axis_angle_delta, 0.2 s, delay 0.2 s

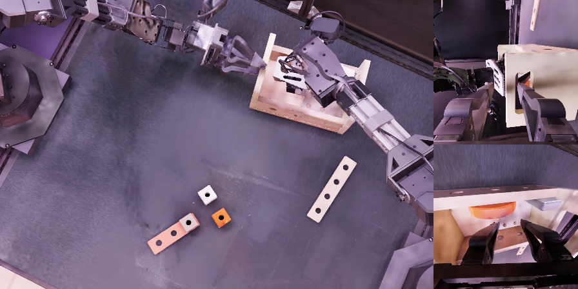R 270 -100 48, 3 -23 -97, 16 -96 23, 46. L 244 25 129, 16 -98 -13, 0 13 -99, 35. Camera -109 -52 1212, 16 8 -98, 43 -91 0

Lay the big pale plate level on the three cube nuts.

right position: 0.0 -0.2 -1.3; rotation: -0.63 0.25 -0.74 0.3; gripper: 4.7
left position: -0.2 -0.3 -0.1; rotation: -0.14 0.03 -0.99 0.4; gripper: 3.4
